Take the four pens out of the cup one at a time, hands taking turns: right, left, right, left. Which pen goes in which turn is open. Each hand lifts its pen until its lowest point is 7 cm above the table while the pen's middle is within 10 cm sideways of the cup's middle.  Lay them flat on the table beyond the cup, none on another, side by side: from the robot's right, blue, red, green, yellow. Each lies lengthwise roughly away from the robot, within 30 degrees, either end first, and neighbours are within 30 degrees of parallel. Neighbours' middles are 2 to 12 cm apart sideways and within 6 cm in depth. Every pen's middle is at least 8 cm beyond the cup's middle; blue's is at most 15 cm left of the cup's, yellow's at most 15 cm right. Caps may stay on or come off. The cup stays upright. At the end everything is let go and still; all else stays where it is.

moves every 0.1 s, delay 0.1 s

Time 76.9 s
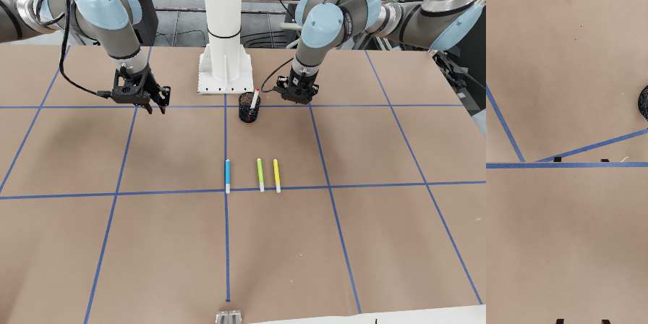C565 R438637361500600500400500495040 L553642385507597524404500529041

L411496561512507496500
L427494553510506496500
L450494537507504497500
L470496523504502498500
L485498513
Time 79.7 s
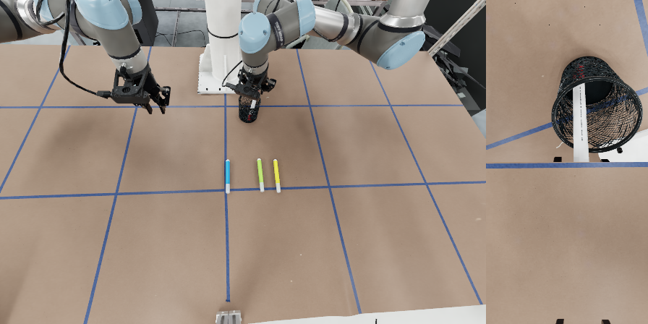C565 R438637361500600500400500495040 L525648400514593535407500536041

L501505500
L501505500
L500505500
L500505500
L500505500
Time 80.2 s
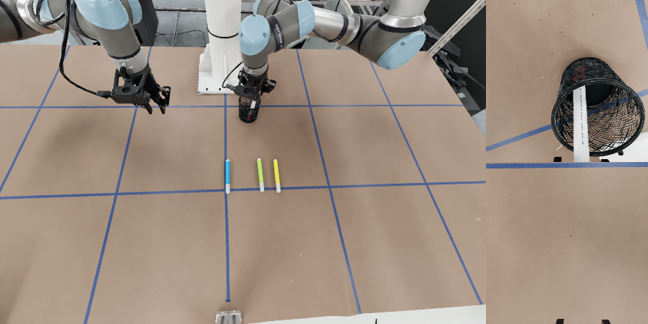C565 R438637361500600500400500495040 L525649400514593535407500536041

L501505500
L501505501
L501504501
L501503501
L501502500
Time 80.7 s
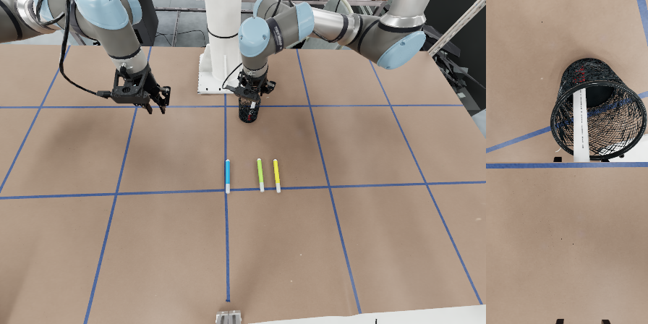C565 R438637361500600500400500495040 L525650400514593535407500536041

L501502500
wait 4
L500500500500500500460
L500500500500500500460
L500500501500500500460
L500499501
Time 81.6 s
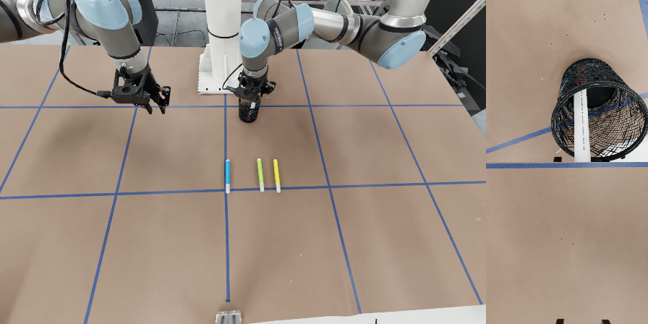C565 R438637361500600500400500495040 L525651400514593535407500536034

L500499501500500500473
L500499500500500500485
L501494503500500500485
L502490505500500500485
L502485507
L503482509
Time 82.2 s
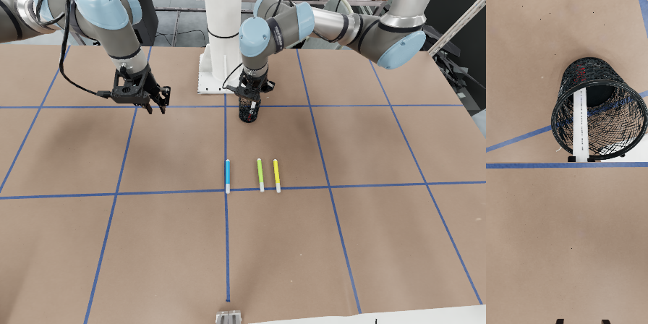C565 R438637361500600500400500495040 L526650400514593535407500536015

L504479510
L504478511
L504478511
L504478511
L504478511
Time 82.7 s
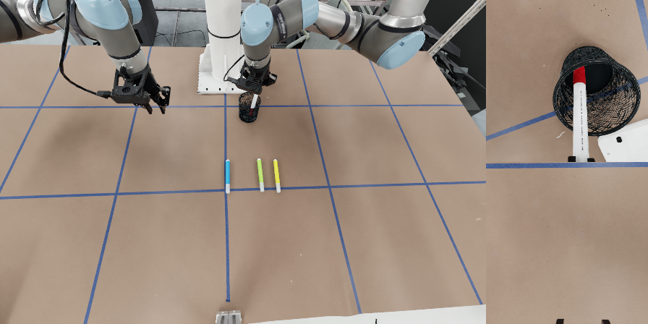C565 R438637361500600500400500495040 L527644403514593535407500536015

L504478511
L504478511
L504478511
L503477510499500501490
L503477510
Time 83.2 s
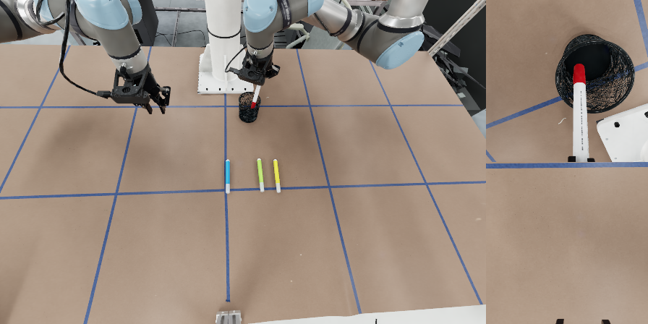C565 R438637361500600500400500495040 L528638406514593535407500536015

L502476508492496503490
L502476507486494505490
L501476505480491507490
L501476503477490508490
L500475501475489508490
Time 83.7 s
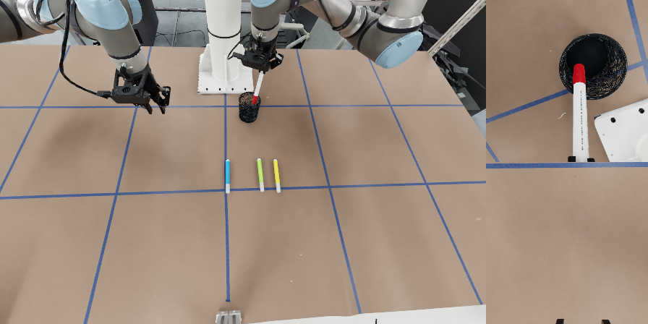C565 R438637361500600500400500495040 L529631409510596526405501532015

L499475499474488508490
L499480499480491506490
L499485499486493505490
L499491499492496503490
L499494500496498502490
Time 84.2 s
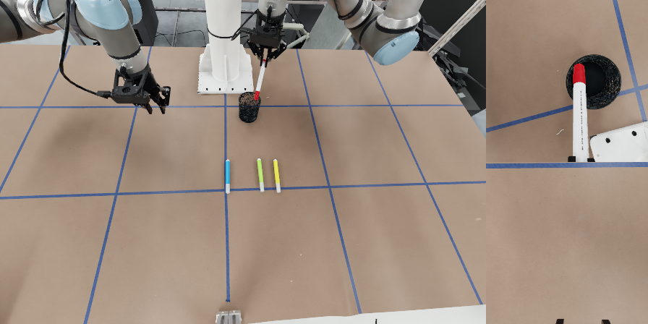C565 R438637361500600500400500495040 L529625409502600504402501522015

L499497500
L500498500
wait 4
L496503495499499500490
L488513481495498500490
L476530460490496500490
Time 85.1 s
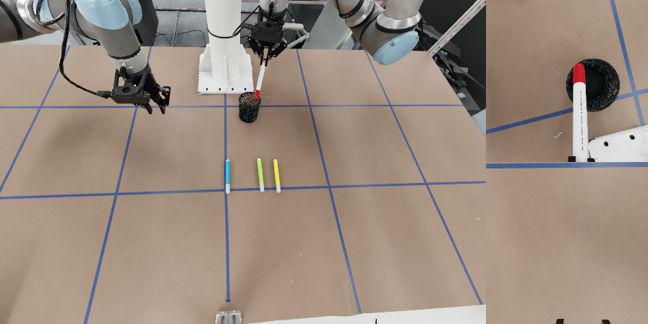C565 R438637361500600500400500495040 L529625409500600502402500521015

L464548435485494501490
L456566410479492501490
L465555423483493501490
L465564408479492501490
L469571395476490502490
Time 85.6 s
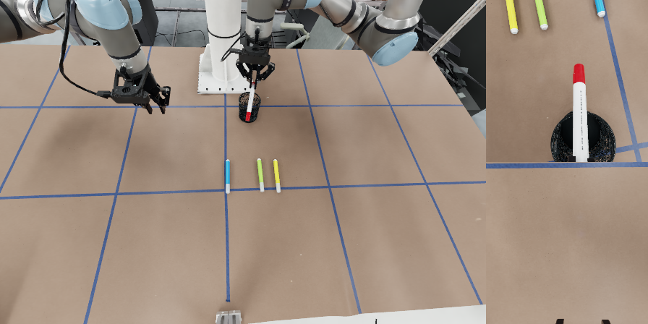C565 R438637361500600500400500495040 L519638390500599487401502515015

L477557414481492501490
L481563401478491502490
L489564395476490502490
L496566388475489502490
L500551411480492502490
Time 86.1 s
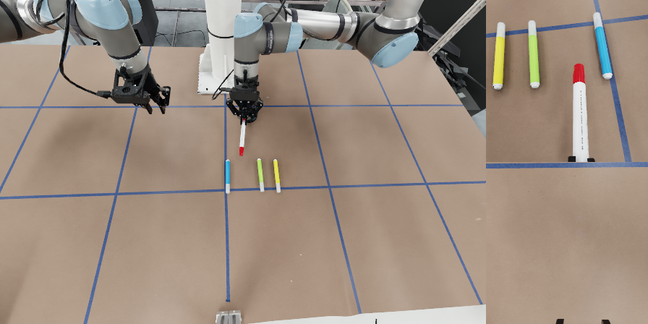C565 R438637361500600500400500495040 L512658361501594465400503505015

L506546417481492502490
L509537430484493502490
L509529443487494502490
L507519460491496501490
L505511475494498501490
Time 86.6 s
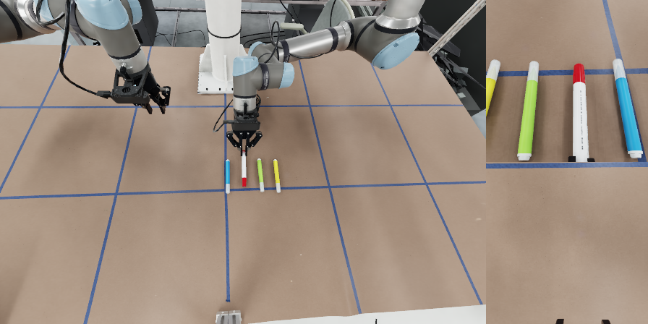C565 R438637361500600500400500495040 L513671337502585447400501497015

L503506486497499500490
L501503493
L500501496
L500500498
hold
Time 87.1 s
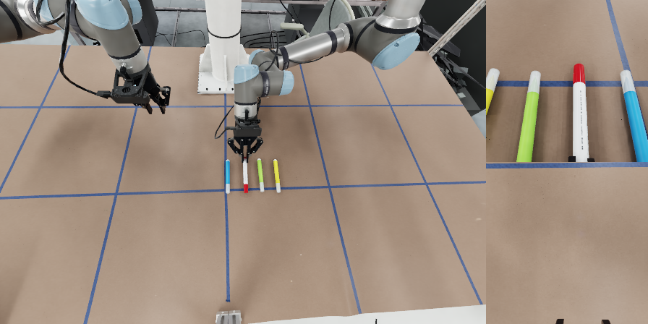C565 R438637361500600500400500495040 L514674333503583444400500495015

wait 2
L501501499
L500502499
L500503499
L500504499
L500504499
L500504500
L500504500
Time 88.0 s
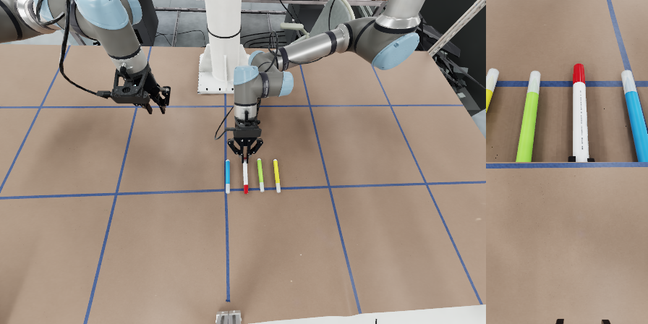C565 R438637361500600500400500495040 L514674333503583444400500495015

L500504500
L499504500
L499505500
L499504501
L499503501
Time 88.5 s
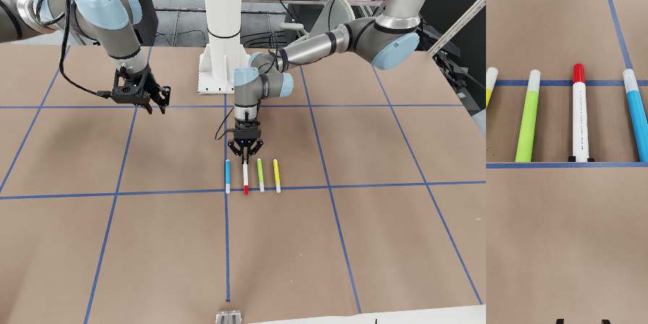C565 R438637361500600500400500495040 L514675332503583444400500495015

L499502501
L499501501
L499501501
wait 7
L500499501500500500526
L500499500500500500526
L500493502500500500526
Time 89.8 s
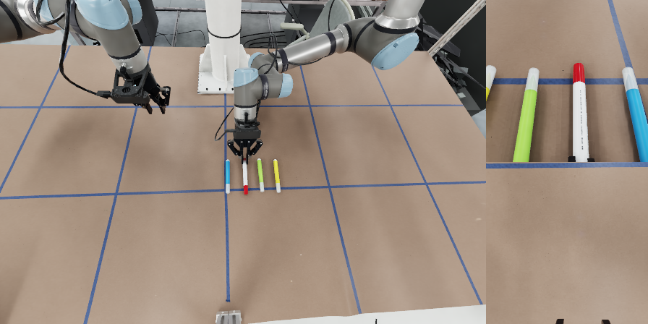C565 R438637361500600500400500495040 L514676333503583444400500495015

L500488503500500500526
L500483504502500500518
L501481505504500500500
L503480506508500500500
L504479505510500501500
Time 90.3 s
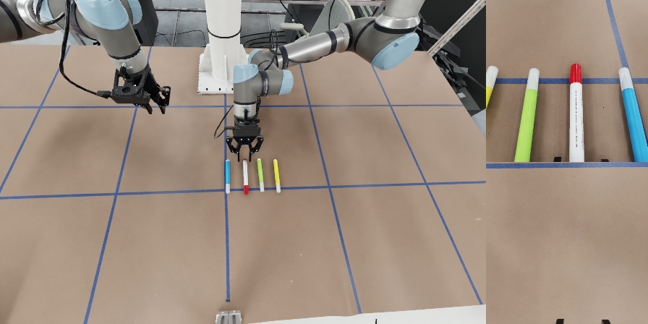C565 R438637361500600500400500495040 L513673334503584446400500495041

L505479506512500501500
L506478506513500501500
L506478506514500501500
L506478506514500501500
L506478506514500501500
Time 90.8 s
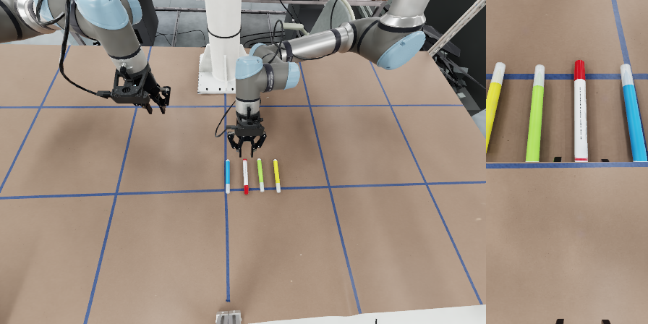C565 R438637361500600500400500495040 L515668337502590457400500495041

L506478506514499501500
L506478506514499501500
L506477506514500501500
L505482504510500500500
L503487502507500500500
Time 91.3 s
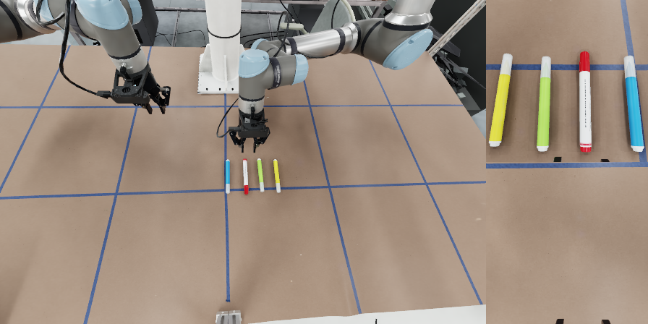C565 R438637361500600500400500495040 L517662339502596471400500495041

L502491500504500500500
L501494499
L501496498
L500497498
L500497498
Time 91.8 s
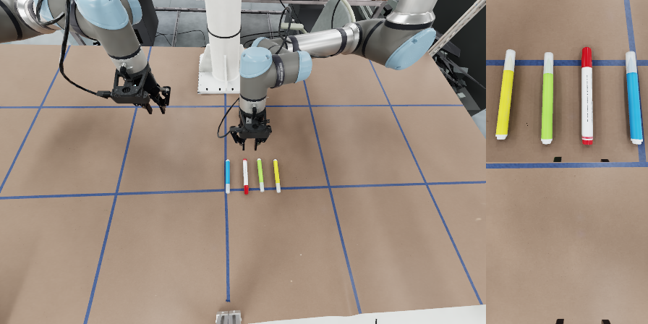C565 R438637361500600500400500495040 L517660340502597477400500495041

L500497498
L500497498
L500497498
L500497498
L500497498
L500498498
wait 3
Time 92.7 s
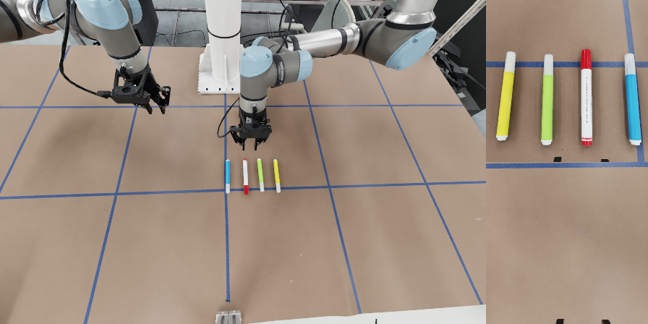C565 R438637361500600500400500495040 L517659339501597476400500495041

hold
hold
hold
hold
hold
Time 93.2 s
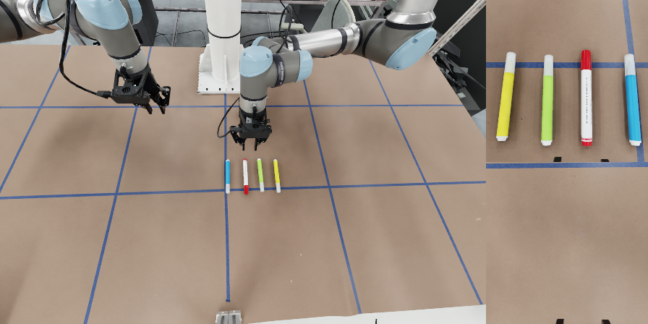C565 R438637361500600500400500495040 L517659339501597476400500495041

hold
hold
hold
hold
hold
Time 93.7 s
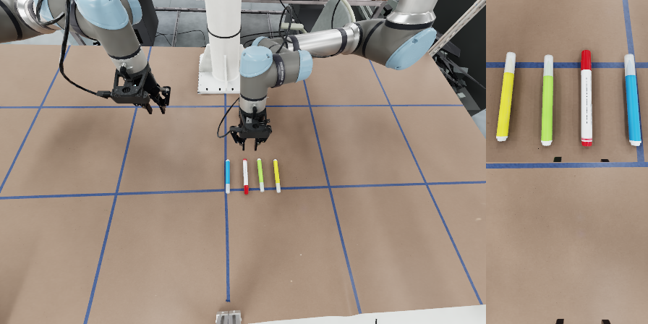C565 R438637361500600500400500495040 L517659339501597476400500495041

done
